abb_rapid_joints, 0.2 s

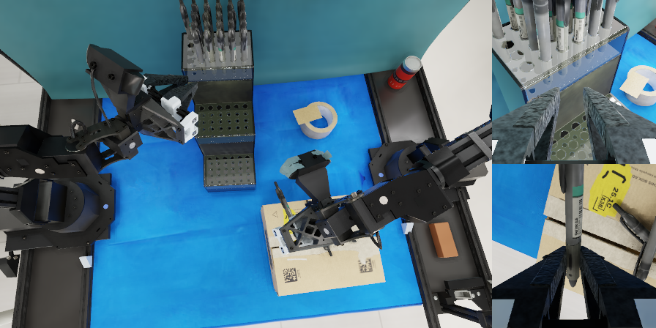R joints 22 -3 7 -7 71 97, -128 -90 219, -2 26 -97, 29 -92 -25, 8. L joints -2 -22 26 70 49 -83, 137 90 365, 69 -65 -32, -67 -74 4, 17. Camera -146 18 779, 29 -3 -96, -11 -99 0
T_ROB_R: MoveAbsJ [22.1,-2.7,6.6,-6.9,71.1,96.5], vmax, fine, tool0;
T_ROB_R: g_MoveTo 8.3;
T_ROB_L: MoveAbsJ [-1.7,-21.6,26.2,69.5,49.1,-82.6], vmax, fine, tool0;
T_ROB_L: g_MoveTo 16.6;

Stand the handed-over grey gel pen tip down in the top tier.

T_ROB_R: MoveAbsJ [19.4,-6.8,8.7,-6.9,65.8,84.6], vmax, fine, tool0;
T_ROB_R: g_MoveTo 0.0;
T_ROB_L: MoveAbsJ [-5.9,-19.3,25.2,73.4,52.8,-87.9], vmax, fine, tool0;
T_ROB_L: g_MoveTo 16.1;
